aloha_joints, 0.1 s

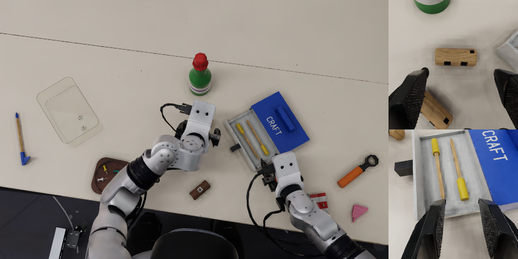R joints -17 -76 41 -28 71 14 -17, 283 -149 32, 72 36 -60, 44 -90 -1, 33. L joints -49 14 -29 0 -97 56 81, 336 23 46, 58 -9 -81, -14 -99 1, 65. Camera 88 7 970, 25 3 -97, 14 -99 0
[-0.853, 0.248, -0.500, 0.002, -1.693, 0.982, 1.405, 0.80, -0.302, -1.326, 0.712, -0.488, 1.241, 0.251, -0.299, 0.40]

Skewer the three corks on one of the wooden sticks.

[-0.853, 0.248, -0.500, 0.002, -1.693, 0.982, 1.405, 0.81, -0.312, -1.331, 0.708, -0.493, 1.240, 0.249, -0.296, 0.42]
